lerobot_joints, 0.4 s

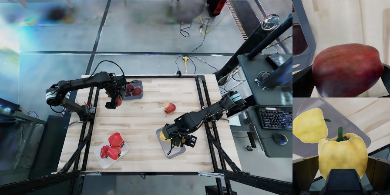R joints 22 99 81 -65 -16 -36, -177 -164 149, -31 1 -95, -47 -87 14, 68. L joints 22 85 71 -74 5 30, 81 219 158, -8 -7 -99, -99 14 7, 73. Camera -254 15 932, 42 0 -91, 0 -100 -1
{"right_j1.pos": 22.2, "right_j2.pos": 99.3, "right_j3.pos": 81.3, "right_j4.pos": -64.7, "right_j5.pos": -16.2, "right_j6.pos": -36.1, "right_grip.pos": 85, "left_j1.pos": 22.1, "left_j2.pos": 85.3, "left_j3.pos": 70.7, "left_j4.pos": -74.2, "left_j5.pos": 5.1, "left_j6.pos": 30.5, "left_grip.pos": 91}

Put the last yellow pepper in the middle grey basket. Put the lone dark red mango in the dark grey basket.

{"right_j1.pos": 27.4, "right_j2.pos": 108.6, "right_j3.pos": 78.5, "right_j4.pos": -51.9, "right_j5.pos": -16.6, "right_j6.pos": -36.7, "right_grip.pos": 35, "left_j1.pos": 40.2, "left_j2.pos": 98.6, "left_j3.pos": 80.3, "left_j4.pos": -68.6, "left_j5.pos": 3.0, "left_j6.pos": 49.8, "left_grip.pos": 41}
